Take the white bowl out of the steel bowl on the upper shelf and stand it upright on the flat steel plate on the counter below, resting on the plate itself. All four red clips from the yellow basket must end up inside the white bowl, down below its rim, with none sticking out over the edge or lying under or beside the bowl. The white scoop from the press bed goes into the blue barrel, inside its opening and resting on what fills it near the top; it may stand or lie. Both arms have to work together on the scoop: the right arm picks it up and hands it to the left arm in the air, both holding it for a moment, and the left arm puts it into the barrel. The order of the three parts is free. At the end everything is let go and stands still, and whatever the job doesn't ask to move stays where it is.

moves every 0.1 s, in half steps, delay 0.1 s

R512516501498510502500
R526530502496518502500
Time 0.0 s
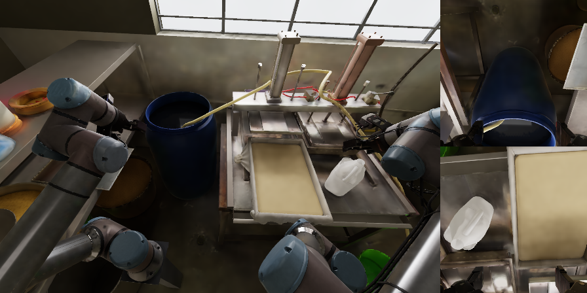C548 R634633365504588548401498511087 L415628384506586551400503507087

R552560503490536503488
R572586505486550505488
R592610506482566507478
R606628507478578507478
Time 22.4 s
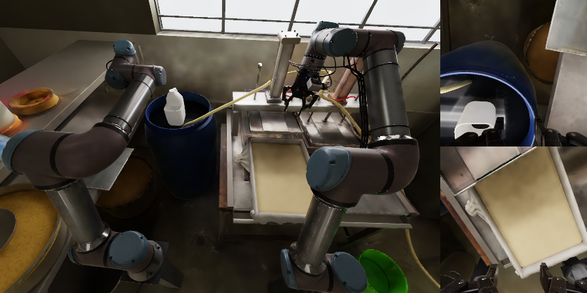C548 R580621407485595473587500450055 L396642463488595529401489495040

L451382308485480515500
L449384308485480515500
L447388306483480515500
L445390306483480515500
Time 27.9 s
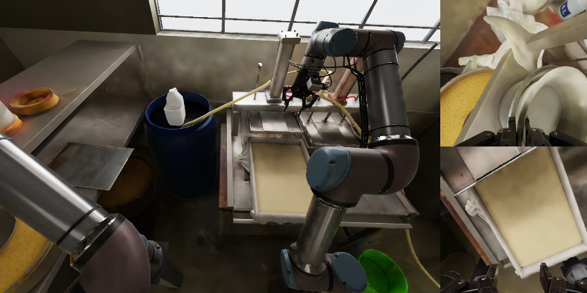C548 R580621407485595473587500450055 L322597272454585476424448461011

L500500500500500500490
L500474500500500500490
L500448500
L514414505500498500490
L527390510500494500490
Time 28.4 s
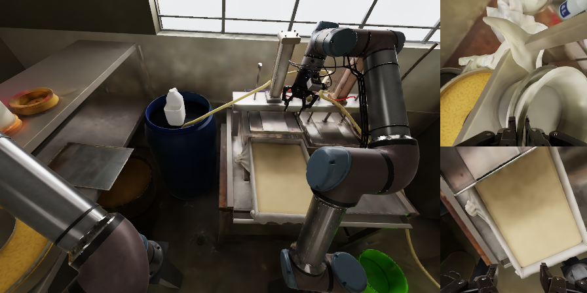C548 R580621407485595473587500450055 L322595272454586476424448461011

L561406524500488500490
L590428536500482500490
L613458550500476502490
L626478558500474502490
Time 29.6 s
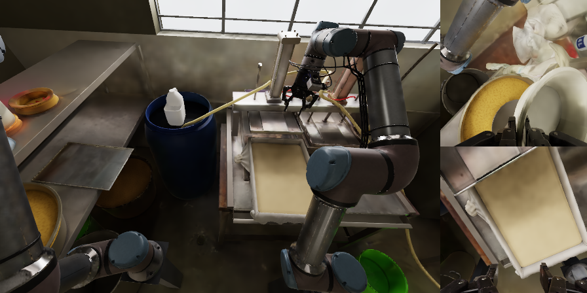C548 R580621407485595473587500450055 L356586302463586465436449442011

L572576685500486502490
L564594691500488502490
L553610694500494502490
L545620695
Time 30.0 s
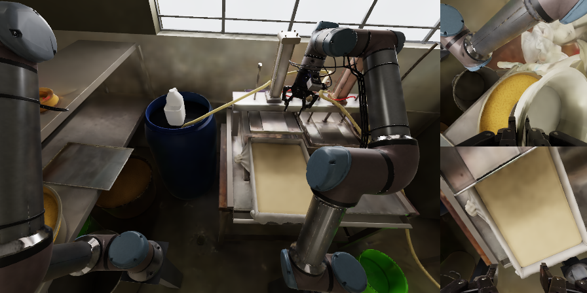C548 R580621407485595473587500450055 L364594324465586462441448438011

L539628695
L535632695
L533636695
L531638694
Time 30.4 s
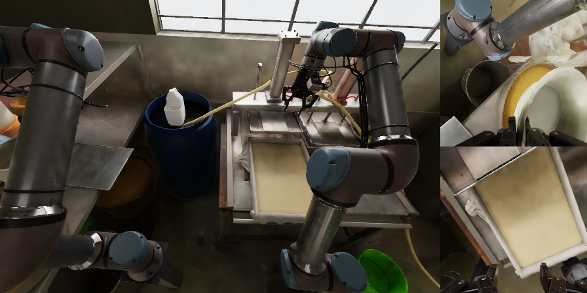C548 R580621407485595473587500450055 L369609348465585462442448438011

L526644690
L520648686
L510658679
L503664673
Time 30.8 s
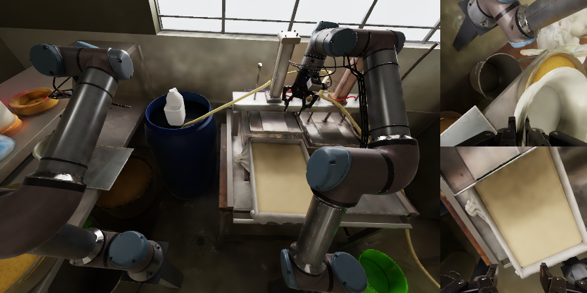C548 R580621407485595473587500450055 L372624368465585462442448438011

L489672664
L478680655
L468686646
L459692638
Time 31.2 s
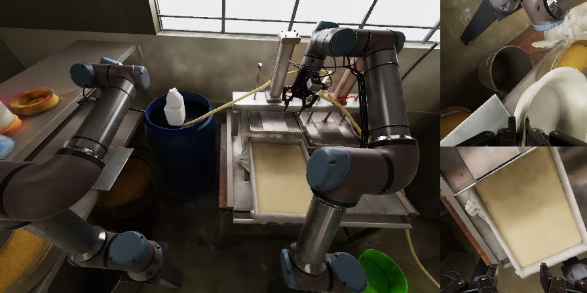C548 R580621407485595473587500450055 L372646391465585462442448438011

L451696631
L446698625
L428696614
L411694602
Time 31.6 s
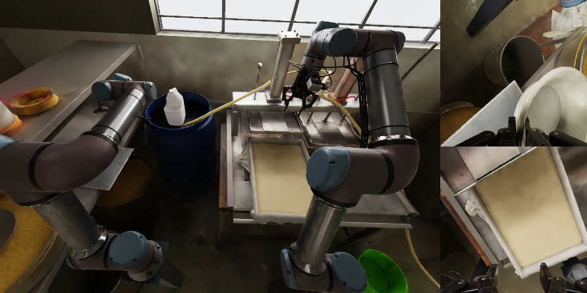C548 R580621407485595473587500450055 L367669407465585462442448438011

L384686583
L363678567
L369670547
L381666534
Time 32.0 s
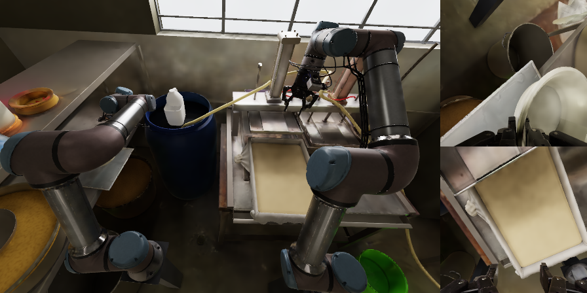C548 R580621407485595473587500450055 L356689418465585462442448438011

L416644521
L447622511
L472594504
L486572501
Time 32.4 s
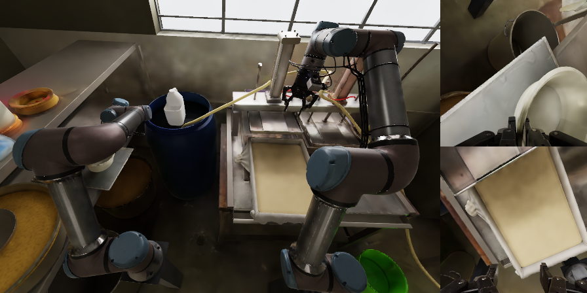C548 R580621407485595473587500450055 L343708422465585462442448438011

L494546500500500500532
L496530500500500500532
L498516500500500500532
L498508500500500500532
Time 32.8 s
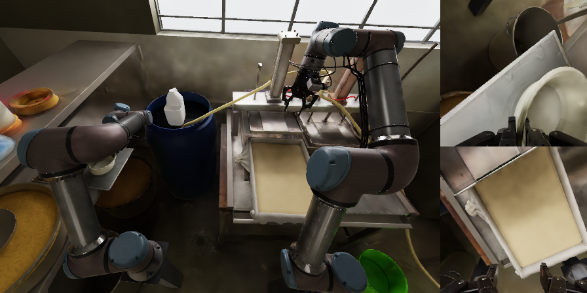C548 R580621407485595473587500450055 L342716422465585462442448438012

L498504500500500500528
L500504500500500500512
hold
hold
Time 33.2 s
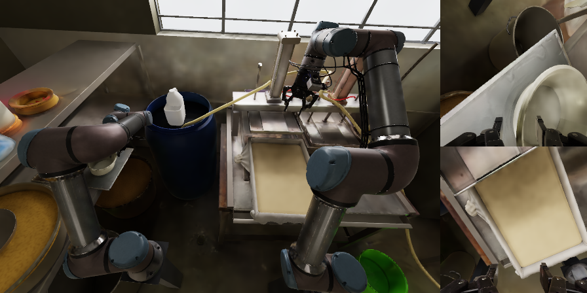C548 R580621407485595473587500450055 L341717422465586462442448438043

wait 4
L507478509
L517458519
L532418532
L547382545502498500500
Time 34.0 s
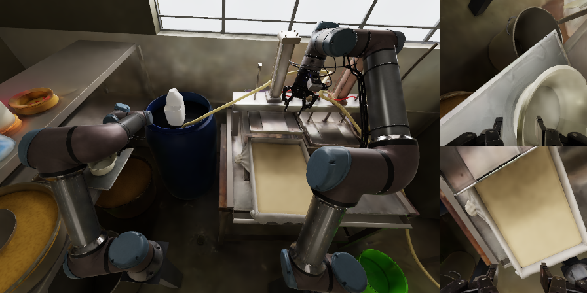C548 R580621407485595473587500450055 L342716422465585462442448438042

L556346528516488501500
L562322506528478502500
L560308472544468503500
L556302446554460506500
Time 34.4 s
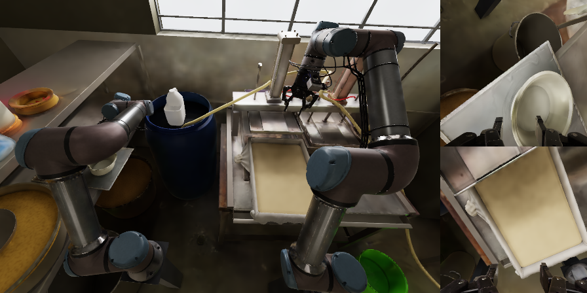C548 R580621407485595473587500450055 L348700426466587465445451433042

L549296433556458506491
L541294431556458506491
L532288442552462503491
L523284453546466503490
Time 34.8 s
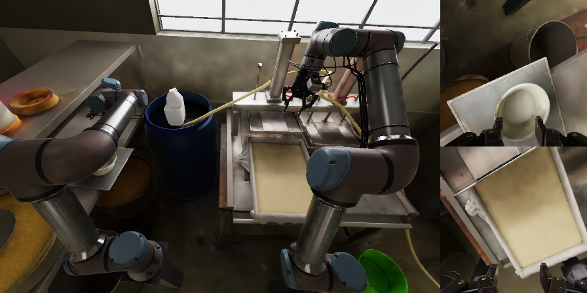C548 R580621407485595473587500450055 L354675419468593479458467415041

L516280463540470503494
L512274473536472502500
L510272477534474502500
L509272481532476502500
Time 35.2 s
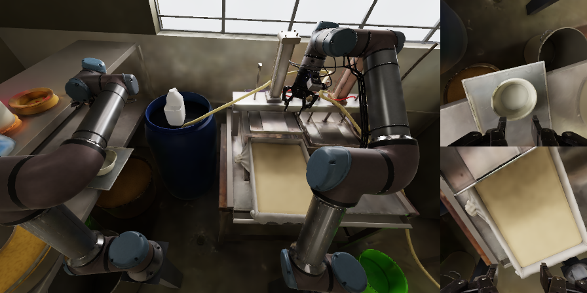C548 R580621407485595473587500450055 L356649415469595491471482406033

L503272480532476502500
L499272482532478502500
L461292485530480500500
L423310489528482496500
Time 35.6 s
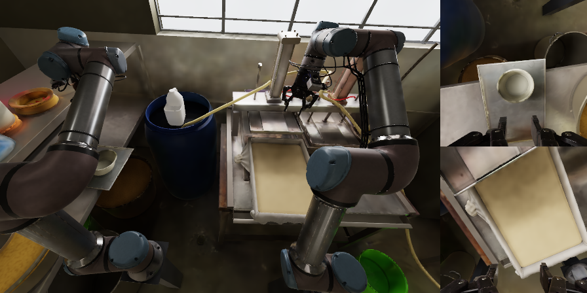C548 R580621407485595473587500450055 L356622413468595501481494402033

L370360497520486493500
L333408505515490489500
L307446509509496489500
L291472512505498486500
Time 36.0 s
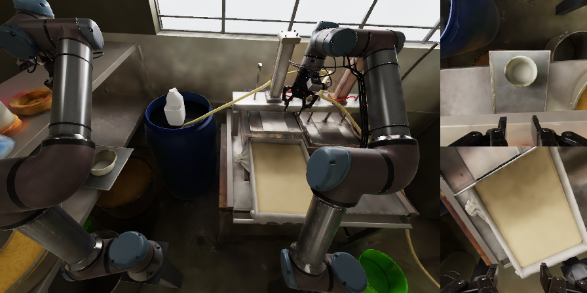C548 R580621407485595473587500450055 L343604413471595508487504401033

L293490512503500486500
L299502513503502484500
L331510509503502484500
L361514507503502486500
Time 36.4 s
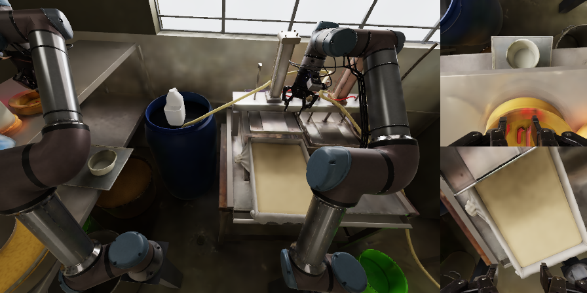C548 R580621407485595473587500450055 L322602415475596509488506401033

L408512502501502490500
L444508500500500494500
L470504498
L486502499
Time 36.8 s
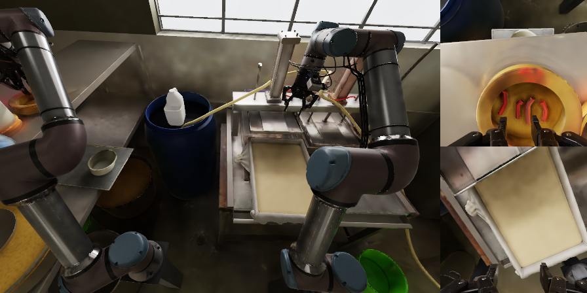C548 R580621407485595473587500450055 L306603416481598510487508401033

L494500498
hold
hold
hold
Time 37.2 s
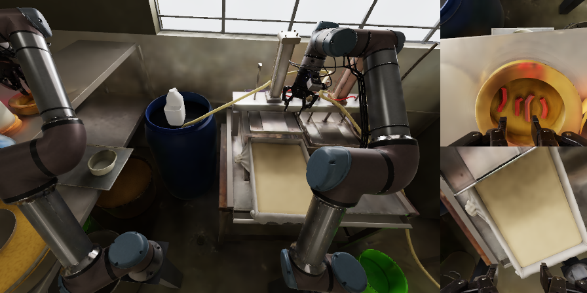C548 R580621407485595473587500450055 L304603416481598510487508401033

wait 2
L502514498492500499500
L502530494484500499500
L498550496482500497500
L496566500484500497500
L492568501488500497500
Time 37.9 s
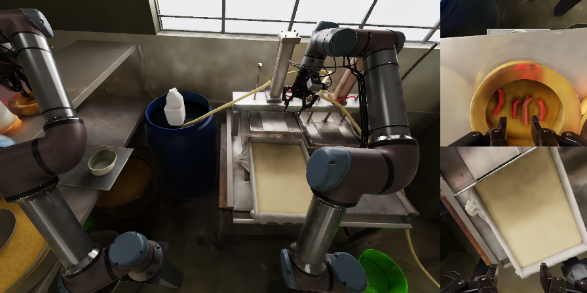C548 R580621407485595473587500450055 L304605415482598506488504401033

L492568501494500498500
L494548500
L494538500
L496526500
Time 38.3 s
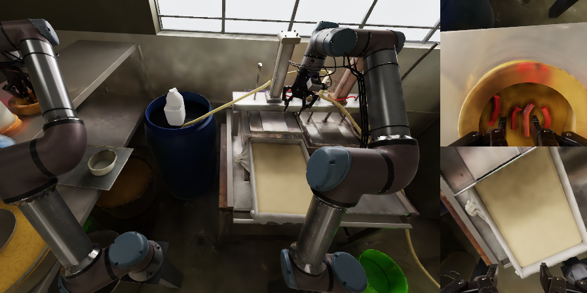C548 R580621407485595473587500450055 L303614415483599502488500401033

L498516500
L498508500
hold
L500500500500500500468
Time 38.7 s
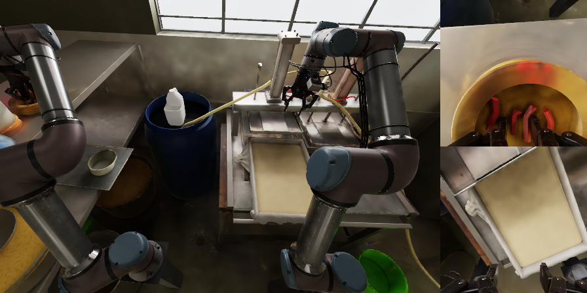C548 R580621407485595473587500450055 L303617415483599502488500401033

L500498500500500500468
L500498500500500500468
hold
L500498500500500500475
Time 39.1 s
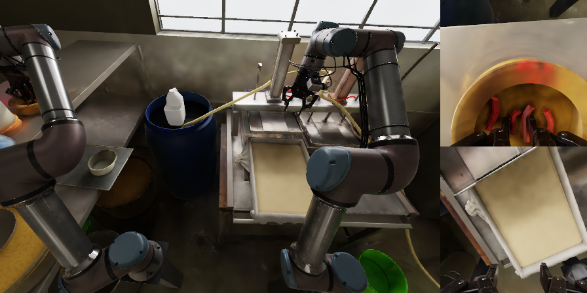C548 R580621407485595473587500450055 L303617415483599502488500401021

L500500500500500500483
L500502500500500500483
L500502500500500500483
hold
L502478498502502504490
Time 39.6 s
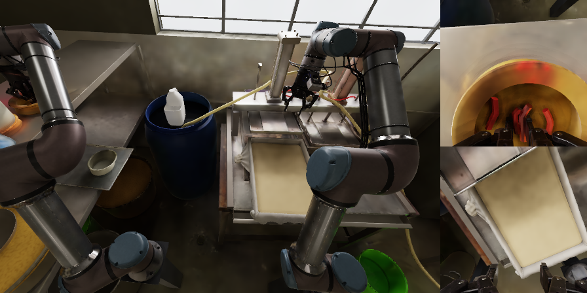C548 R580621407485595473587500450055 L303617415483599502488500401017

L504452496503502508490
L513416491507502513490
L525388488511502517490
L569396485511502517490
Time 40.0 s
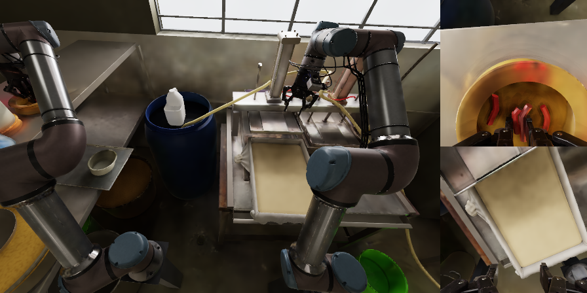C548 R580621407485595473587500450055 L303613415481598503487501401017

L611412481509502517490
L656438480507500514490
L688464478505500512490
L706482478503500512490
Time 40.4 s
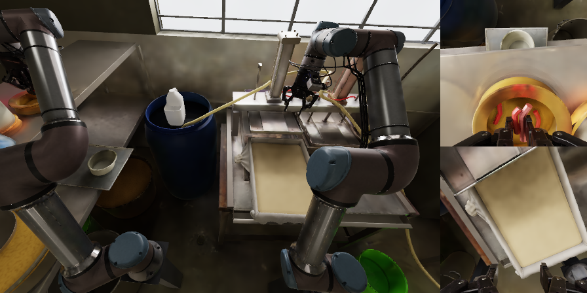C548 R580621407485595473587500450055 L315602413474596507486504401017

L718494476503500510490
L710530478501500510490
L700562479501500508490
L651614484502500506490
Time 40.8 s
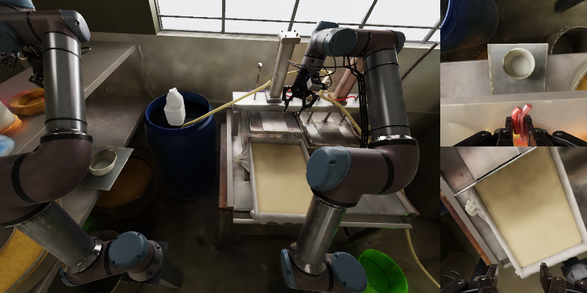C548 R580621407485595473587500450055 L340601411470595508486504401017

L609656487
L563688492
L532708494
L512720495
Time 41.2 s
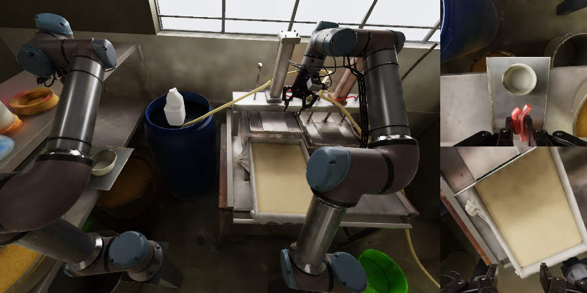C548 R580621407485595473587500450055 L355618410468594508486504401017

L502724496
L496726496
L492726497
L478724497
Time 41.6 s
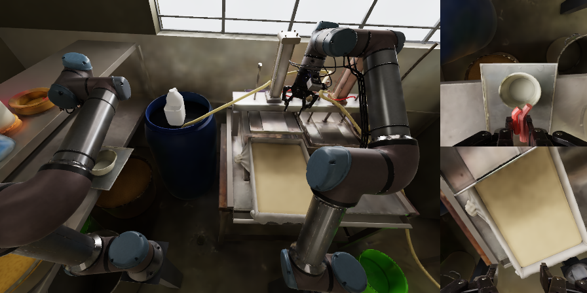C548 R580621407485595473587500450055 L356645410468594508486504401017

L464722498
L440718500
L422712501
L402704500
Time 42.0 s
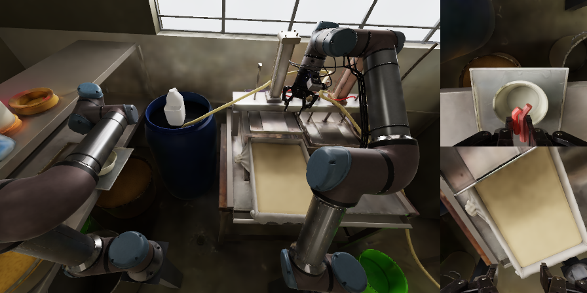C548 R580621407485595473587500450055 L352671410468594509486504401017

L388696501
L386696502
L389696505
L405682508
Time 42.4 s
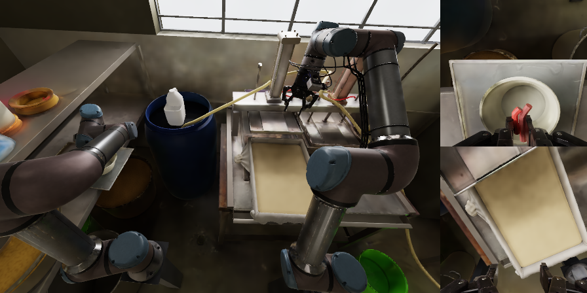C548 R580621407485595473587500450055 L339695410468594509486504401017

L421668509
L441638508
L457612507
L472576504500500502514
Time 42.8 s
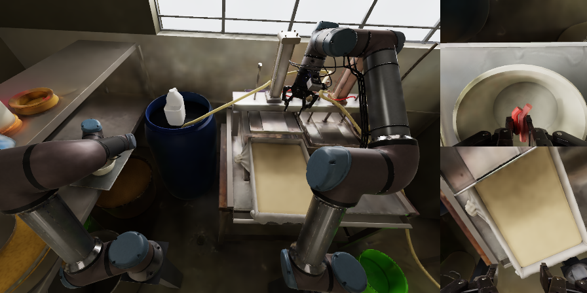C548 R580621407485595473587500450055 L329716411468594509486504401017

L484548503500500502510
L492526501500500502510
L496514500500500500510
L498506500500500500510
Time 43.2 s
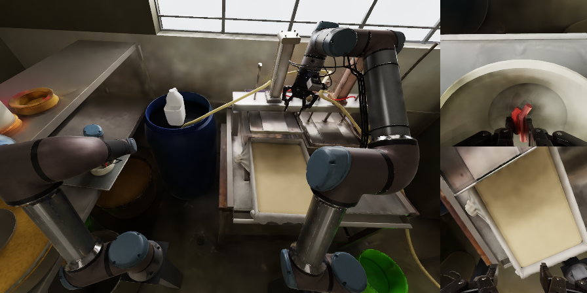C548 R580621407485595473587500450055 L327723412467594509486504401023

hold
hold
hold
hold
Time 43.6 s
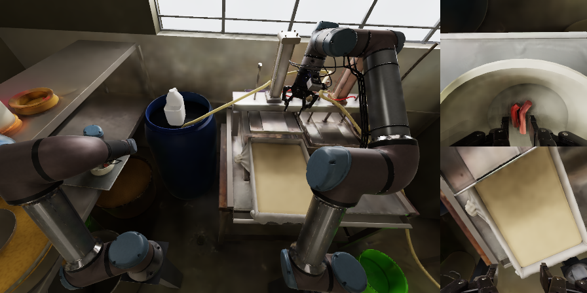C548 R580621407485595473587500450055 L327724412467594509486504401027

hold
L508476497
L516454495
L533408492
L547372489
L567342486502496500500
L585320486502494500500
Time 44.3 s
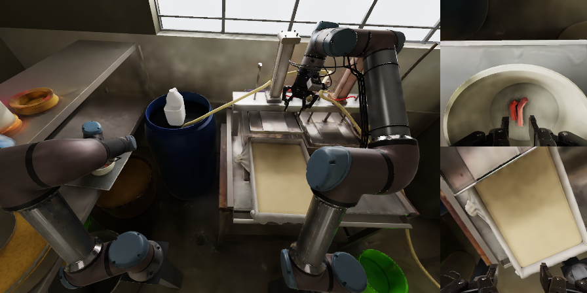C548 R580621407485595473587500450055 L330715411468594508486504401027

L601312483504490500500
L611308481506486498500
L609302481506484498491
L605298481506484498491
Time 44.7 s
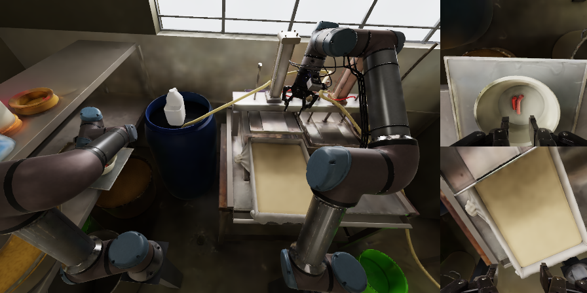C548 R580621407485595473587500450055 L341693409468594508490505401027

L589290482506484498491
L573284483506486500490
L553278483506488500495
L535274484504488500500
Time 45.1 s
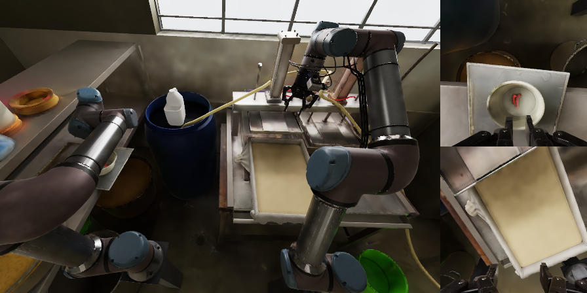C548 R580621407485595473587500450055 L351672407468594508496507400018

L523272485504490500500
L515270487504490500500
L511270487504490498500
L509270487504490498500
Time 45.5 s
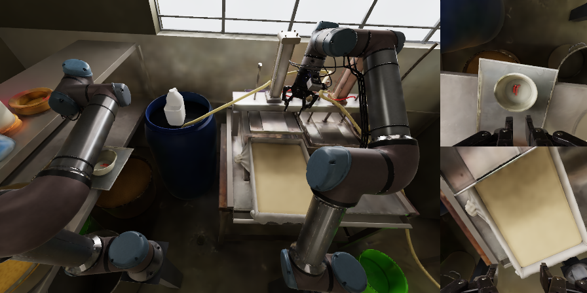C548 R580621407485595473587500450055 L355641406467594508501509400018

L487278489502490498500
L464284492500490500500
L412326498494490500500
L366366503490490501500
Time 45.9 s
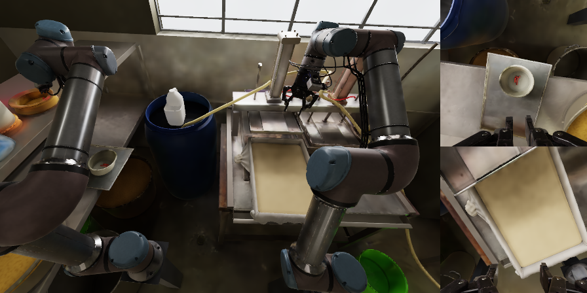C548 R580621407485595473587500450055 L355617405468594508505510401018

L325416508486492501500
L299452511482492501500
L295480513480492501500
L297498513480492501500
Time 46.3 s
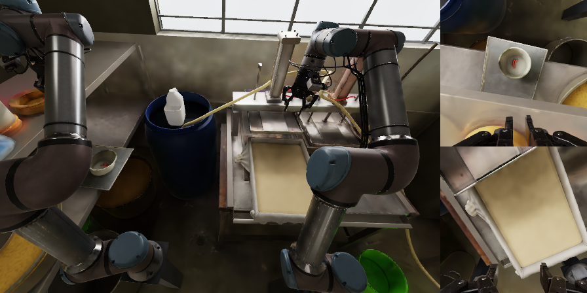C548 R580621407485595473587500450055 L336602406467594502509505401018

L329508509480492501500
L357514507482492499500
L404514504486494499500
L440510502490496499500
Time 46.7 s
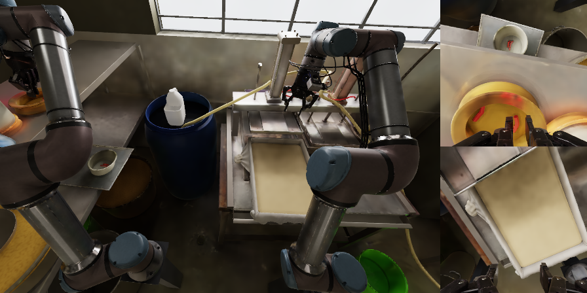C548 R580621407485595473587500450055 L314602407467594493512497401018

L468508500
L484504501
L492502499
hold
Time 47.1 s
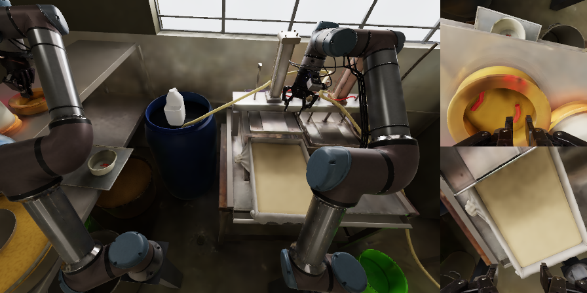C548 R580621407485595473587500450055 L309603408467594489514493401018

hold
hold
hold
hold
